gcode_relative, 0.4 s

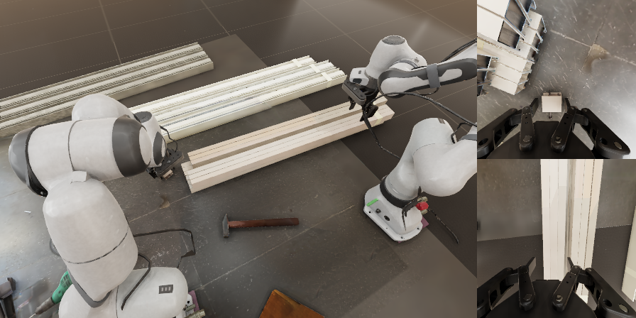R 363 -555 136, -1 -1 -100, 100 -4 -1, 73. L 504 301 14, 0 0 -100, -39 92 0, 63. Camera -158 260 979, 51 -23 -83, -42 -91 0

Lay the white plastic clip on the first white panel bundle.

T1 G91 G1 X0.0 Y0.0 Z0.0 A0.0 B0.0 C0.0 S73.3
T2 G91 G1 X0.0 Y0.0 Z0.0 A0.0 B0.0 C0.0 S62.4
